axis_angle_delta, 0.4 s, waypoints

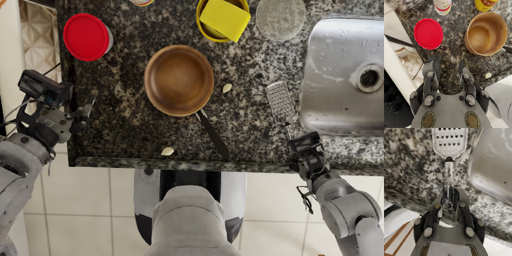R 234 -289 16, 32 20 -93, 39 -92 -6, 20. L 387 263 185, 53 -30 -79, -43 -90 6, 39. Camera 472 24 767, -25 -1 -97, 4 -100 0

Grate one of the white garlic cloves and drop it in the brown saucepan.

right position: 5.9 5.5 5.9; rotation: 0.31 0.16 0.94 18.3; gripper: 0.0
left position: -8.6 -9.0 -6.8; rotation: 0.29 0.77 -0.57 23.4; gripper: 3.7
